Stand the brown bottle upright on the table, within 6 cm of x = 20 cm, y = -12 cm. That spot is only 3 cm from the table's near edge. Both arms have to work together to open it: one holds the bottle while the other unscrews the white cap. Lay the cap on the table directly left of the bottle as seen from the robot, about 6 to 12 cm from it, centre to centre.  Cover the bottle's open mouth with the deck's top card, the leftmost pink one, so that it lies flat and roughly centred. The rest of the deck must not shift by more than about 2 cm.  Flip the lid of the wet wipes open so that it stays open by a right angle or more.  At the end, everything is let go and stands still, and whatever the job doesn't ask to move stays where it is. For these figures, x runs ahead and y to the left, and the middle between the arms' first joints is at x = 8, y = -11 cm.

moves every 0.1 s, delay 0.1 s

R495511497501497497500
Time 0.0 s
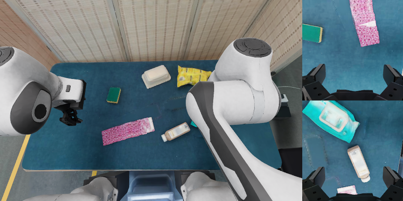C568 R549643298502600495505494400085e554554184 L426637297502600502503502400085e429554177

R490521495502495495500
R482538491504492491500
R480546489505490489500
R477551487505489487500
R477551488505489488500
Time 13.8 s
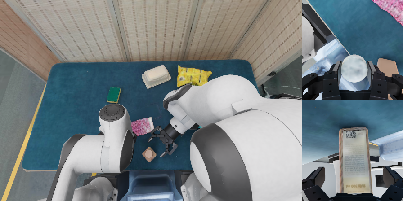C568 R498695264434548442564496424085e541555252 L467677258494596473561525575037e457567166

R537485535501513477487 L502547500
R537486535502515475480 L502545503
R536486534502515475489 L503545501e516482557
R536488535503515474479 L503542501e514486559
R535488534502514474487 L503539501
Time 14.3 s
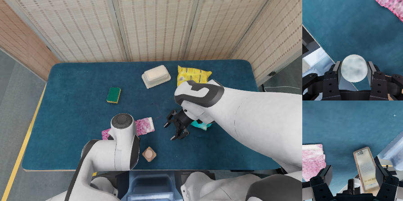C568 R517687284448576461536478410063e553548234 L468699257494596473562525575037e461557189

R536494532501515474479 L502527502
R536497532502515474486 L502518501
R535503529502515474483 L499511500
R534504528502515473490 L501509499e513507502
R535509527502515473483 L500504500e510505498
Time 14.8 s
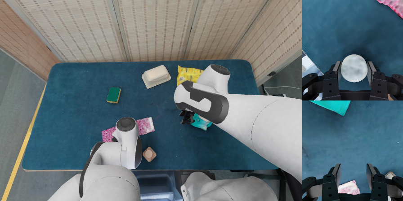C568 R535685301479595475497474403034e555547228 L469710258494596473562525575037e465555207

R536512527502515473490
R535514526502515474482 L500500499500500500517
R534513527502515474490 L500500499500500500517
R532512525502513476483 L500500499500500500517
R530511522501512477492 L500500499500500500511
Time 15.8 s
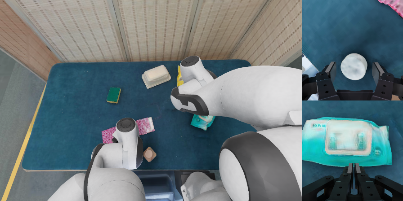C568 R558693319531593479452496412004e549552247 L469711257494596473562524575054e467557205

hold
hold
R505503504500502496490 L499488502
R510504508501505492496 L498476504
R509503507500503493496 L492464510
R502501503 L486461516
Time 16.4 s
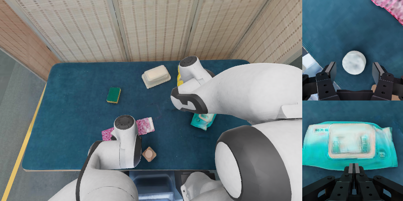C568 R561694321536591478449499414001e548553250 L468705259495596473562524575054e464556201

R500498499 L475462531
R500498499 L469466540
L460471545499502500500e511499523
L457472542499503499500e508498525
L452476531501507499500
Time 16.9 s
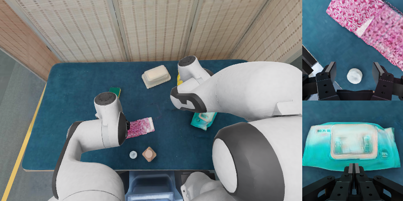C568 R561694321537590478449500414001e547553251 L453688277495596474563524574054e466557196

L446478525503510499500
L440483515504512498500
L438487511505514498500
L436489508505514497500
L436488509505514498500
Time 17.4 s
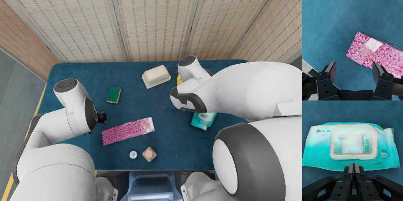C568 R561694321537590478449500414001e547553251 L424678287494598481577516561054e464555203

L437488510504515497500
L437489510504515497500
L438489510504514497500
L437487510505514497500
L439487510505515497500
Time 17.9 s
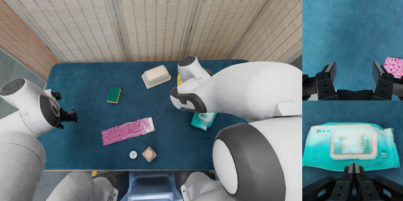C568 R561694321537590478449500414001e547553251 L391672291495599491591508540054e454551213

L439488510505515497500
L446491509504513497500
L453492509503511498500
L467493507502508499500
L477494505501506499500
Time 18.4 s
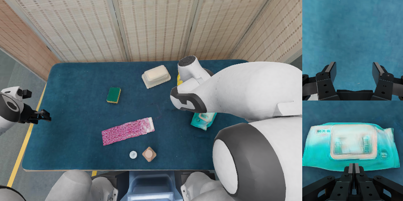C568 R561694321537590478449500414001e547553251 L363667295499600499598501518054e436547220

L490497502500503499500
L496499501
hold
hold
hold
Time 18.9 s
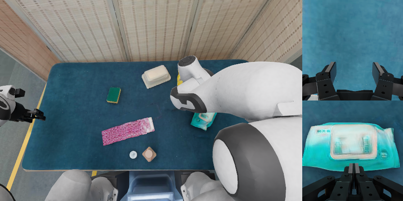C568 R561694321537590478449500414001e547553251 L358666295501600500599499515054e432547221

hold
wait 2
R500509499
R501519498
R502524499
R503521500
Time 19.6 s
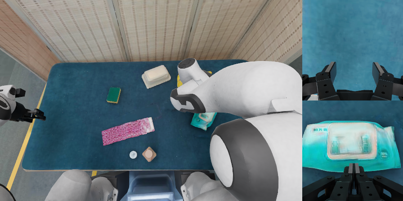C568 R561698320536590477449499414001e547554253 L359666295500600500599500515054e432547221

R503512501
R502508501
R502507501
R502505501
R503503500
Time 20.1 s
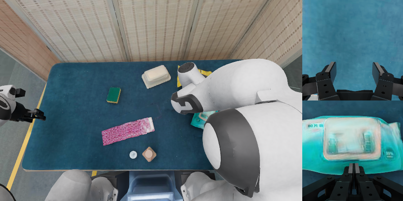C568 R562703320536590478449499414001e546556257 L359666295500600500599500515054e432547221

R503501500
R503500499
R503500499
R503499499
R503499499
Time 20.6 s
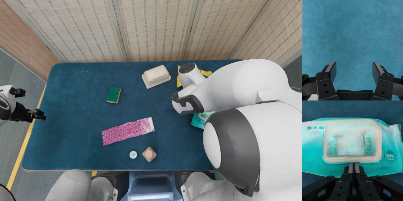C568 R563704319537590478448500414001e546556257 L359666295500600500599500515054e432547221

R504499499
R504499499
R504497499
R503495499
R503493499
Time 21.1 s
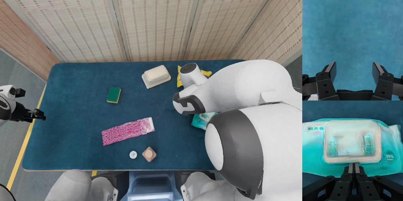C568 R564703319536590478448500414001e546556256 L358666295500600500599500515054e432547221

R503493499
R503494499
R503495499
R503497499
R502499499
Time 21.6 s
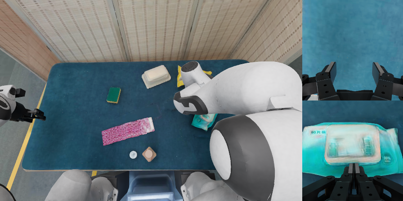C568 R564699318536590478448500414001e547554254 L358666295500600500599500515054e432547221

R502500500
hold
hold
hold
hold
hold
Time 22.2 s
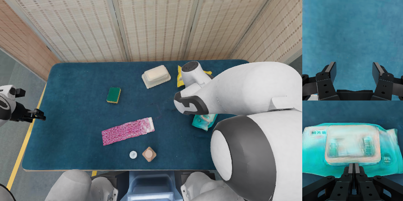C568 R565699318537590478449500414001e548554253 L358666295500600500599500515054e432547221

hold
R500501501
R499502502
R499506502
R500509501
R502508499
R505504497
R505497497
R504492497
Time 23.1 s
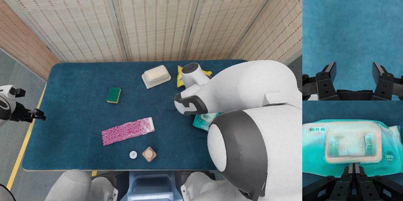C568 R566702318537590478449500414001e547555255 L358666295500600500599500515054e432547221

R503488497
R503487497
R505489496
R507489495
R511489492
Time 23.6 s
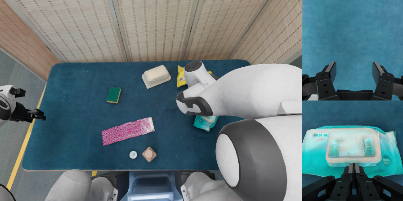C568 R568697317537590478449500414001e549553250 L358666295500600500599500515054e432547221

R514489490
R518491487
R521493486
R514497490
R511499493
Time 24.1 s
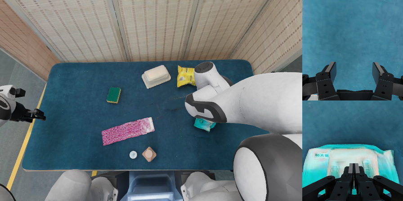C568 R577692312537590477449500414001e553550244 L358666295500600500599500515054e432547221

R510501493
R514500491
R511499493
R506500495
R504502496
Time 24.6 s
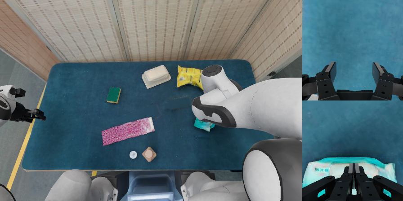C568 R583692308537590478449500414001e555549241 L358666295500600500599500515054e432547221

R505502496
R506502496
R505501497
R505501497
R502501498
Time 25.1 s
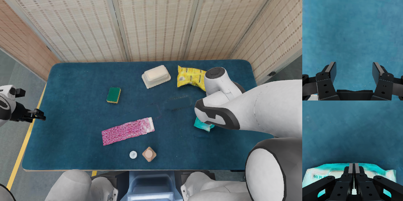C568 R586693306537590478449500414001e556549241 L358666295500600500599500515054e432547221

hold
hold
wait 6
R489493507500495502499
R479485513500490503499
R460478517499484506514
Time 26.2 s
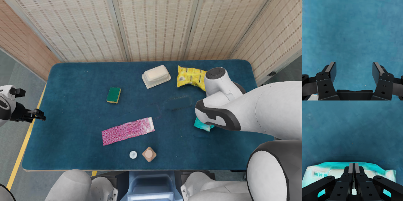C568 R583692308536591480453499412001e556549239 L358666295500600500599500515054e432547221

R451476516498479507500
R441485507498476509509
R440493497498476508500
R438500489498476509508
R438499491499476509510
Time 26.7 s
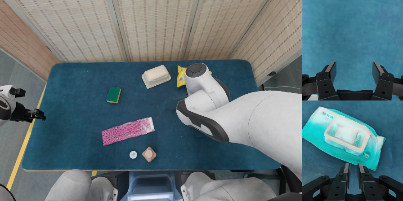C568 R559684312531595490489493401013e555547230 L358666295500600500599500515054e432547221

R438497491498476509517
R439498490498475509510
R438499490498475509518
R438499490498476509510
R438500490498476508517
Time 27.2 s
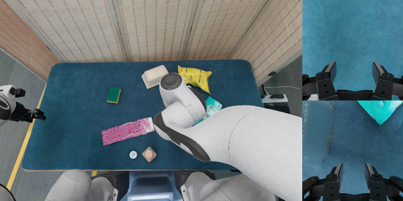C568 R523683306516599499540493409037e552546225 L358666295500600500599500515054e432547221

R438502491497476507509
R438505491496476506514
R437506491495475506507
R437507490495475505510
R439509489495476504500
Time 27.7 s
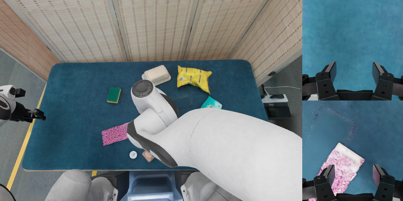C568 R491685300505600498577495437057e544548230 L358666295500600500599500515054e432547221

R439511489494476503505
R439512489494476502500
R439514489493476501500
R439515488493476500500
R440516488493476499500
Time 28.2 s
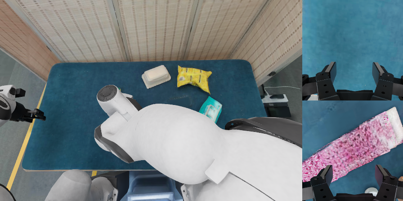C568 R460691292504599490597494478063e527554240 L358666295500600500599500515054e432547221

R439515488493476499500
R445514489494478499500
R450513492495480499500
R465510495496485499500
R474507495497489499500e486517514
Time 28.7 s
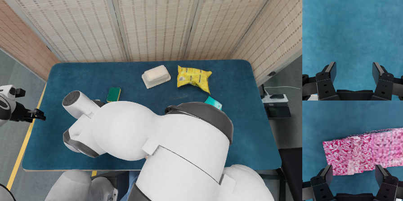C568 R432698285510598483598493519063e510565249 L358666295500600500599500515054e432547221

R489503499498495500500
R496501500
hold
hold
hold
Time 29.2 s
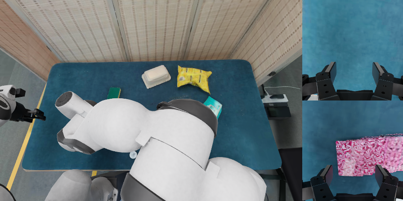C568 R427699285512598482596493525063e507569252 L359666295500600500599500515054e432547221

hold
hold
R500511494
R501520490500499500500
R500522491
R500516494
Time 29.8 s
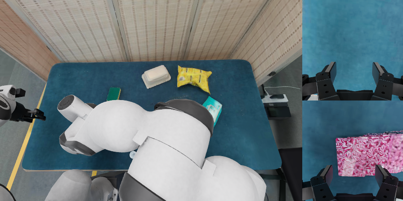C568 R428704282512597481596493526063e506570253 L359666295500600500599500515054e432547221

R500511497
R500512496500499500500
R499512497
R499506499
R499504501
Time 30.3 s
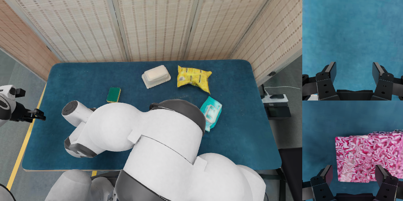C568 R428710279512597481596494527063e504573254 L359666295500600500599500515054e432547221

R500506501
R499509501
R499507501
R499504501
R500503501
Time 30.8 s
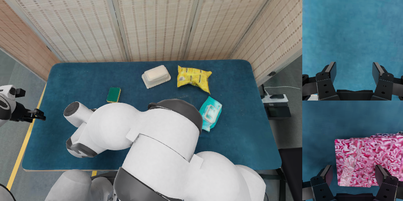C568 R428713279512597481596494527063e503574254 L359666295500600500599500515054e432547221

R500503501
R499502501
R499501502501500500485
R499501501501500500485
R500501501501500500488
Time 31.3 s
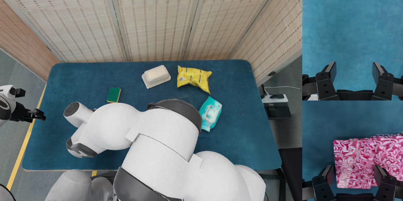C568 R428713280512598481596494527056e502574254 L359666295500600500599500515054e432547221

R500503500
R500503500
R500503500
R500503500
R500503500
R500503500
R500503500
R500503500
R500503500
R500503500
R500503500
R500503500
R500503500
R500503500
R500503500
R500503500
R500503500
R500503500
R500503500
R500503500
R501496500
R501489500
R508470498
R516454495499500501490
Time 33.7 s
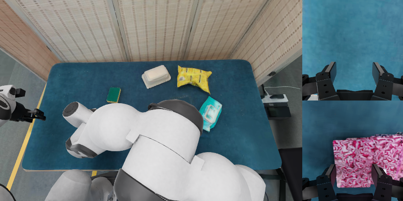C568 R428710280512598482596493527052e504572253 L359666295500600500599500515054e432547221

R523441492
R526440492499500502490
R528441490499500502490
R529442487499501503490
R538452480
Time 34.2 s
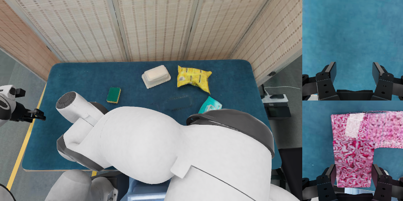C568 R439682277509598482596496526052e522556240 L358666295500600500599500515054e432547221

R545461473
R552479465
R553489462
R550497463
R545498467
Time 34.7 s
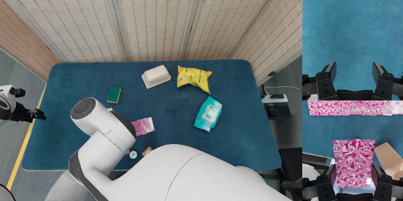C568 R463668262508598481596497526052e545547219 L358666295500600500599500515054e432547221

R532498476
R524499482
R510499492
R503499497
hold
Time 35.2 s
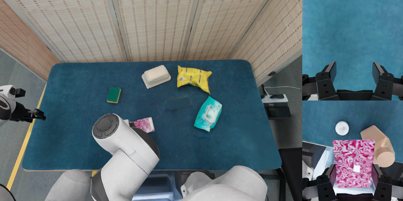C568 R476667253508598481597497526052e559547207 L358666295500600500599500515054e432547221

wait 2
R514502502
R527505504
R526505505
R519503504
R514503503
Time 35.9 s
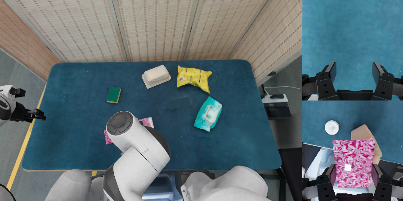C568 R484669254507598481597498526052e562548204 L358666295500600500599500515054e432547221

R519504504
R516503503
R510502502
R505504501
R503506501
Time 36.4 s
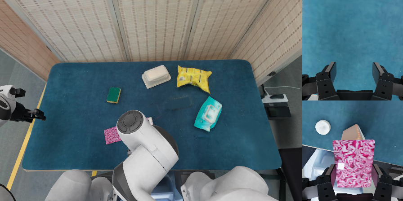C568 R490670256507598481597498526052e565549202 L358666295500600500599500515054e432547221

R503508501
R502509501
R501505501
R501504501
R501504501
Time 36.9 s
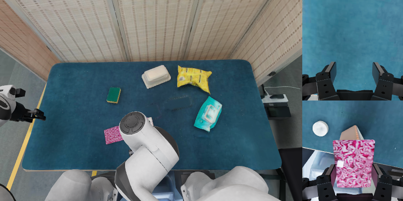C568 R491674256508598481597498526052e564548203 L358666295500600500599500515054e432547221

R501504501
R500502500
R500500500500500501520
R500500500500500501520
R501500500500500501520
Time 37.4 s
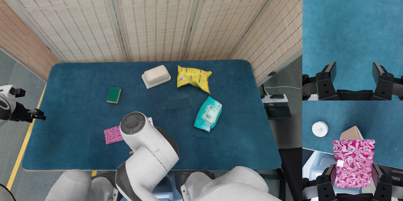C568 R491675256507598481597498526056e563548204 L358666295500600500599500515054e432547221

R501500500500500500511
hold
hold
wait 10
R500487500
R500474500
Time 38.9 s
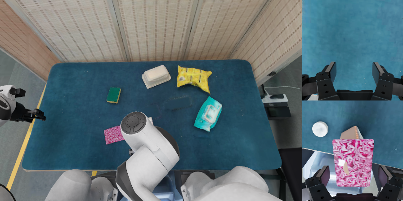C568 R491674256507598481597498526072e564548203 L358666295500600500599500515054e432547221

R503462505
R506462510
R510465521
R511465528
R508479518
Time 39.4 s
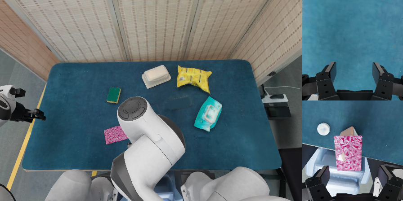C568 R493657262507598481597499526072e570551197 L358666295500600500599500515054e432547221

R503494504
R499504496
R499502499
hold
hold
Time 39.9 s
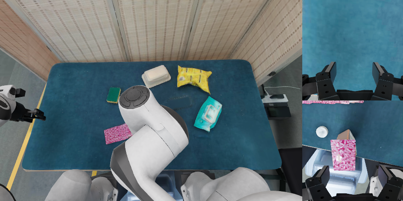C568 R494653265507598481596498526072e570551197 L358666295500600500599500515054e432547221

hold
R511505504501507500500
R521509507501514499500
R536515513502522498490
R541517515503527497490
R545519516503528498486
R545520515503528498493
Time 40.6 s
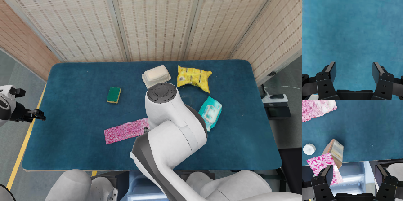C568 R509659271503598481599495490061e570553191 L358666295500600500599500515054e432547221

R545519516503529497489
R544519517503529497494
R545519517503529497489
R545520517503528497493
R545520516502528497488
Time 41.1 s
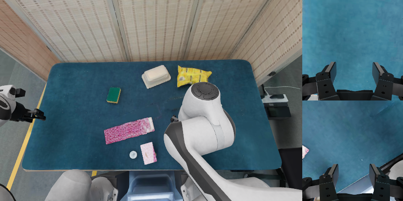C568 R532669279498599485579492439044e564554186 L358666295500600500599500515054e432547221

R544520517502529498493
R545520517503529497489
R545520517503528497494
R545520516502528497489
R546519517502529497493
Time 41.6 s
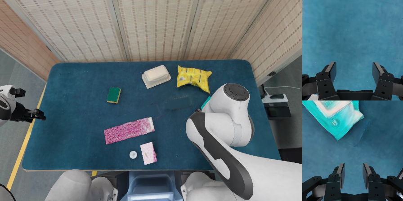C568 R555679288496600491535493407027e555550196 L358666295500600500599500515054e432547221

R546519518502529496489
R545519518502529496494
R544520518502528497489
R545519518502528497493
R540517516502526497490
